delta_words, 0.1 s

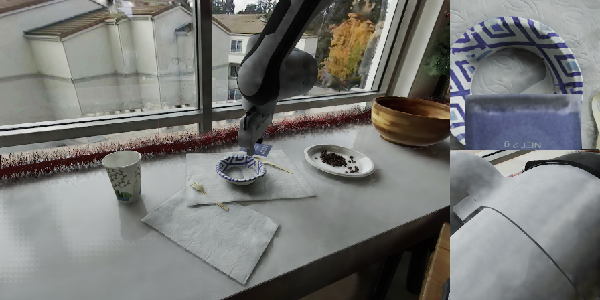R 93 292 597, 1 100 1, 41 -1 91, 64. Camera 405, 1 46 89, 100 -2 0

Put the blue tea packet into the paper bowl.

R left 39 down 7 away 7 tipnear 1 cw 2 close 4
